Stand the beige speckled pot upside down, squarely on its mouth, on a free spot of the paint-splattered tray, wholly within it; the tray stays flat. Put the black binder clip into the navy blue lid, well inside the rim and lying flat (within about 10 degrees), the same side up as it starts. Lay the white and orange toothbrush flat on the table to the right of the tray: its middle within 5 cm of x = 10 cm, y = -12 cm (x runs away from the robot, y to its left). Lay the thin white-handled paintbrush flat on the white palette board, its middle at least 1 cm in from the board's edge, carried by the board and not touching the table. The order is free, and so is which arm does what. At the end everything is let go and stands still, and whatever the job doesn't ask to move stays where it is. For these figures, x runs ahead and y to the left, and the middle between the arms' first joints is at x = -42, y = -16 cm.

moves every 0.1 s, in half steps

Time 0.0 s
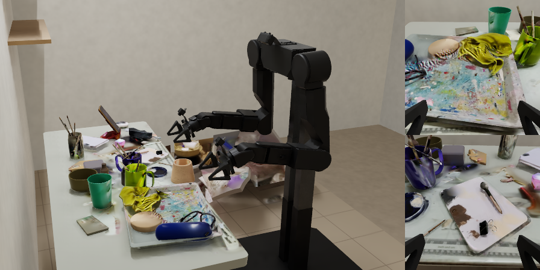C520 R462684748414540468465499594099e570677800 L500678638412535467465501594099e616678671

R507490472508488494500
R514480449516478486500
R504464456510482498500 L500500504
R493450461510482502500
R506466455518476492500
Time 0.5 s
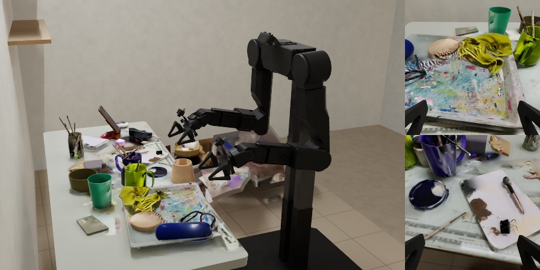C520 R466683738426554461450495587099e564677800 L500678638412535467465501594099e616678671

R500466462510484498500
R500460458506484499500
R511476448515476489500
R509468430517470490500
R502466433516472492500
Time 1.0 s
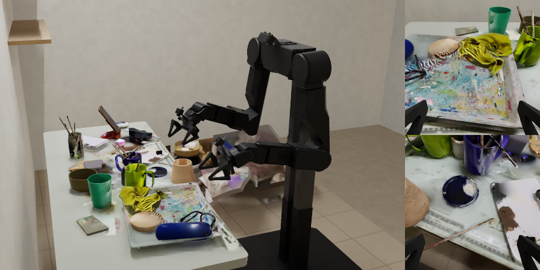C520 R469677723441566453432492573099e550676796 L500678638412535467465501594099e616678671

R507480435517472490500
R511494435520472486500
R510498431519472484500
R509500430517472485500
R513504423517472483500
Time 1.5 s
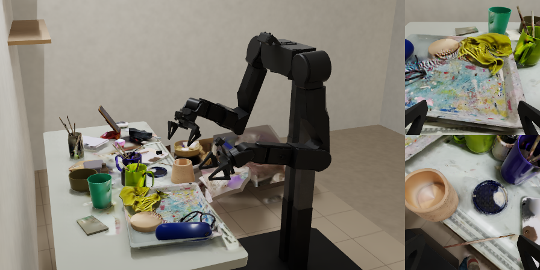C520 R473675708463580453415490551099e534672788 L500678638412535467465501594099e616678671

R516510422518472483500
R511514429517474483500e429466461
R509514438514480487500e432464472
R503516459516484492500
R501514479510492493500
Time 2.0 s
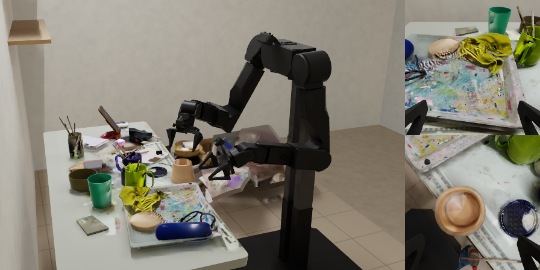C520 R477677693481589458406495533099e520665778 L500678638412535467465501594099e616678671

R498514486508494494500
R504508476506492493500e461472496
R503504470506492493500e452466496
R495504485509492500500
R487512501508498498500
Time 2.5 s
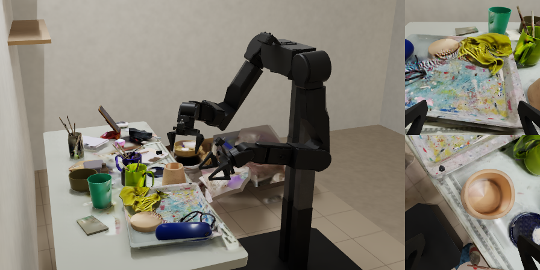C520 R480677686488591459403499525099e513660775 L500678638412535467465501594099e616678671

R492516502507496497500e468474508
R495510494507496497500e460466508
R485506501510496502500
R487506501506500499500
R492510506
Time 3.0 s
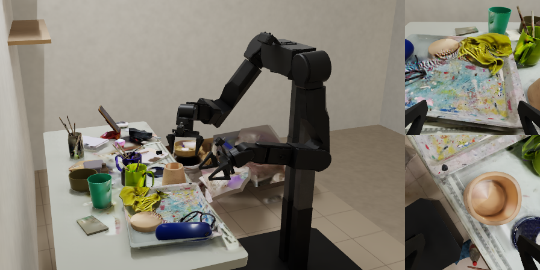C520 R480679684492592462402500521099e508656775 L500678638412535467465501594099e616678671

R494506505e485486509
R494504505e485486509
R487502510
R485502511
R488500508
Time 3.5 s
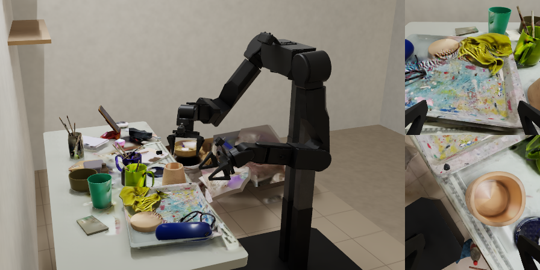C520 R481679684493592462402501521099e507655776 L500678638412534467465501594099e616678671

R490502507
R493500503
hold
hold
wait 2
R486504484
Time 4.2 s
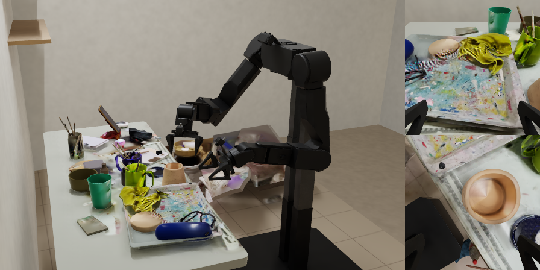C520 R479679685492593463402501522099e506654776 L500678638412534467465501594099e616678671

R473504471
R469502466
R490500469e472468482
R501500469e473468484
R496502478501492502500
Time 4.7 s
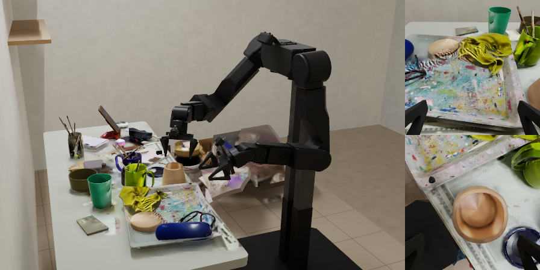C520 R473680679491593463402499522099e500647772 L500678638412534467465501594099e616678671

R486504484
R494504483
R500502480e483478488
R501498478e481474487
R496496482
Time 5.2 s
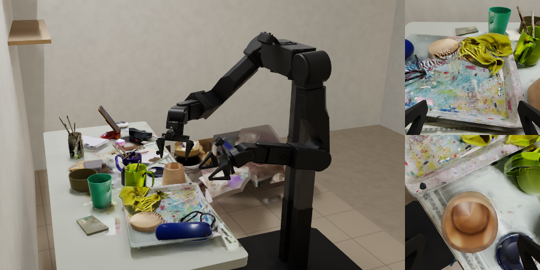C520 R469680677491593464402498521099e497643770 L500678638412534467465501594099e616678671

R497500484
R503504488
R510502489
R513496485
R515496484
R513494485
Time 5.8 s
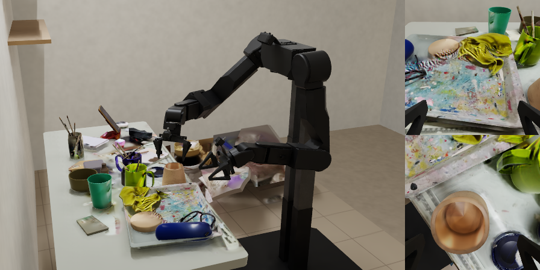C520 R467681678490593465403499523099e496642770 L500678638412534467465501594099e616678671

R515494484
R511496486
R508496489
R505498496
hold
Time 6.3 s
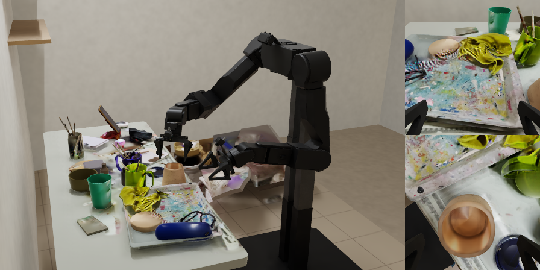C520 R468681676491593464402500522099e496642769 L500678638412534467465501594099e616678671

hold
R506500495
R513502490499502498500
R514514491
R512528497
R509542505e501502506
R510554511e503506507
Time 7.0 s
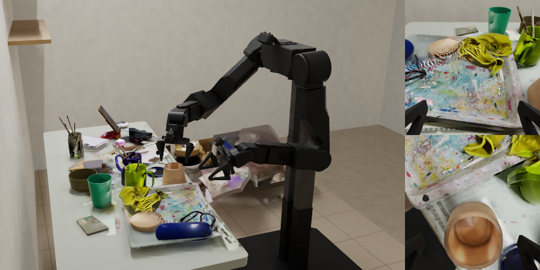C520 R471683672492592461402500521099e496642767 L500678638412534467465501594099e616678671

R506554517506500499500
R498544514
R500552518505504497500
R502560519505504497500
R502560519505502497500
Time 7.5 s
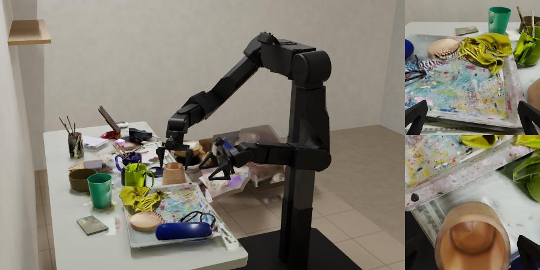C520 R470690673491592461402500522099e497642767 L500678638412534467465501594099e616678671

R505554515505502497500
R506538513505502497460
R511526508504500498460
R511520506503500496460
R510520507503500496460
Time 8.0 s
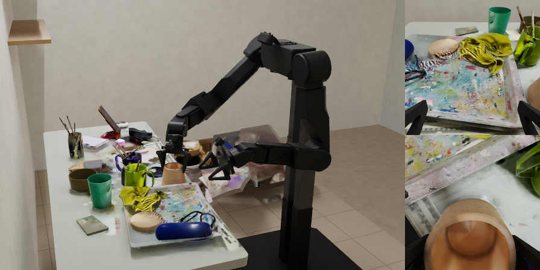C520 R469693674491592462403499522084e497643767 L500678638412534467465501594099e616678671

R510520507501500497460
R510520507504502498460
R505496506
R504470503
R501438502
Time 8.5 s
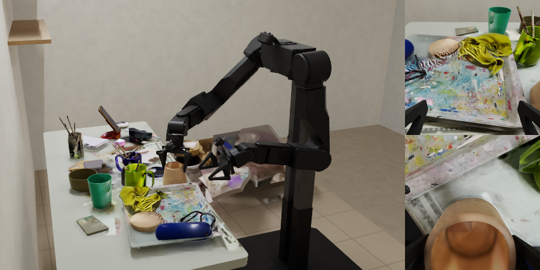C520 R471692675493594467403501523084e497643767 L500678638412534467465501594099e616678671

R496408497
R490416489489498505490
R484436485488498508490
R481466498494500505490
R486476502
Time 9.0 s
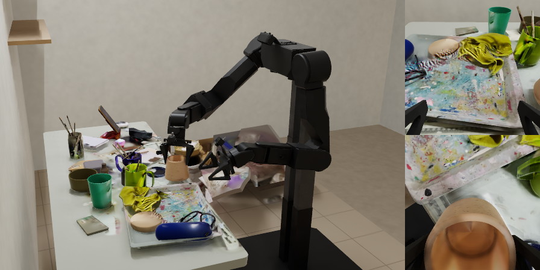C520 R472684674494593465402502521084e497642767 L500678638412534467465501594099e616678671

R486476502
R486476502
R485476501
R488480499
R495490498
hold
